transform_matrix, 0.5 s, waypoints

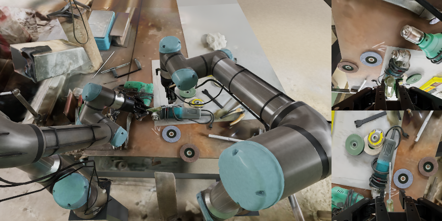R 399 -39 224, 0 0 -100, -97 -22 0, 35. L 376 64 161, 16 -68 -71, 97 23 1, 23. Camera -160 -17 969, 55 0 -83, -2 -100 -1
right matrix: 0.224 -0.975 -0.004 0.399 -0.975 -0.224 0.001 -0.039 -0.002 0.004 -1.000 0.224; gripper: 0.035
left matrix: -0.158 0.974 0.164 0.376 0.692 0.227 -0.685 0.064 -0.704 0.005 -0.710 0.161; gripper: 0.023

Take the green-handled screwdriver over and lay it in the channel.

right matrix: 0.224 -0.975 -0.002 0.400 -0.975 -0.224 0.001 -0.039 -0.002 0.001 -1.000 0.226; gripper: 0.036
left matrix: -0.245 0.938 0.244 0.394 0.673 0.346 -0.654 0.098 -0.698 0.004 -0.716 0.156; gripper: 0.000
